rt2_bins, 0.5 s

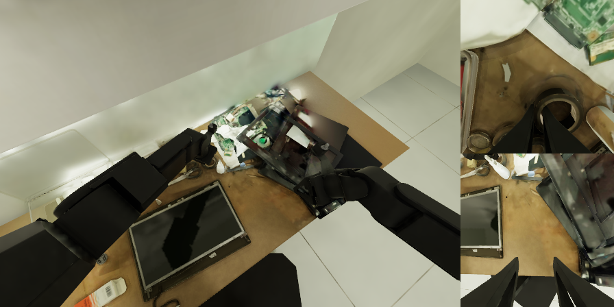R 415 -171 164, 26 45 -85, 40 -86 -33, 39. L 588 120 16, 16 -8 -98, -45 -89 0, 10. Base. Camera 217 26 694, 50 0 -86, 0 -100 0

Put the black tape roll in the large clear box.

0 128 128 128 128 128 128 152 129 127 132 130 131 127 247 128 128 128
